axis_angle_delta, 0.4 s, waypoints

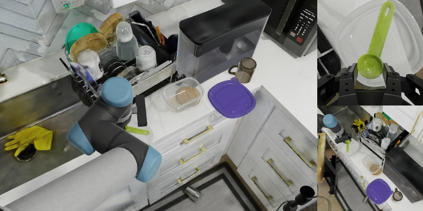R 466 -51 347, 20 13 -97, -96 -19 -22, 39. Camera 25 -220 1144, 56 5 -83, 8 -100 0

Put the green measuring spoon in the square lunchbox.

position: 0.0 1.2 0.0; rotation: 0.27 0.02 0.96 2.1; gripper: 0.0
